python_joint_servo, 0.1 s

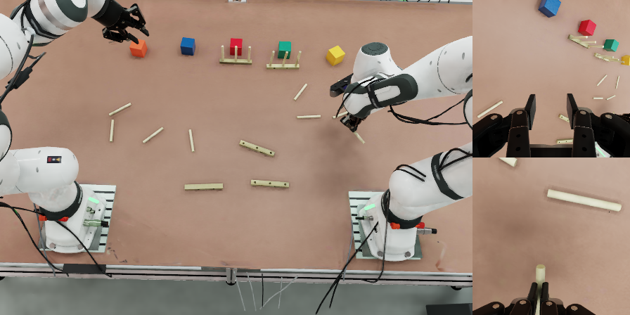R joints 14 -9 7 -162 -6 141 -9, 295 -427 74, -17 -13 -98, 55 -84 2, 7. L joints 8 -22 -23 -139 -43 128 -10, 456 294 331, 17 -47 -87, 29 -82 50, 40. Camera -315 0 1169, 40 -1 -91, 2 -100 2
right.servo_j([0.239, -0.153, 0.114, -2.821, -0.097, 2.464, -0.152])
right.gripper.move(0.007)
left.servo_j([0.145, -0.389, -0.410, -2.418, -0.751, 2.234, -0.182])
left.gripper.move(0.040)

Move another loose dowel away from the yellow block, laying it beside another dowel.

right.servo_j([0.313, -0.171, 0.172, -2.765, 0.011, 2.388, -0.070])
right.gripper.move(0.000)
left.gripper.move(0.041)
